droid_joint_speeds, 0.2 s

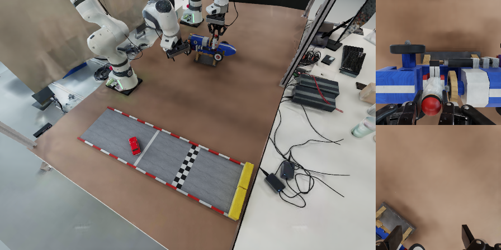R joints -4 -29 25 -158 42 130 35, 337 -329 222, -1 34 -94, -69 -68 -24, 88. L joints -22 29 -33 -97 17 121 26, 427 19 199, -3 -2 -100, -100 -8 3, 32. Camera 846 -1128 869, -28 48 -83, 87 49 -2

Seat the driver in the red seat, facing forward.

[0.00, -0.01, 0.01, -0.02, 0.00, 0.01, 0.01, 0.00, 0.00, 0.02, 0.01, 0.01, 0.01, 0.01, 0.01, 1.00]
